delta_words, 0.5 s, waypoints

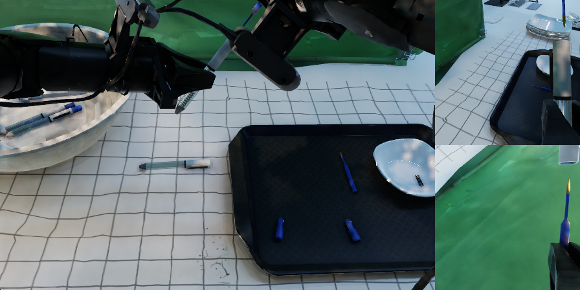R 71 200 434, -20 44 88, -80 -58 11, 6. L -12 298 402, 89 30 35, 38 -8 -92, 13. Camera 518, 2 74 67, 100 -3 0

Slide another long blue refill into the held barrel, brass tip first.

R left 4 down 7 tipaway 0 close 6 L right 0 close 13
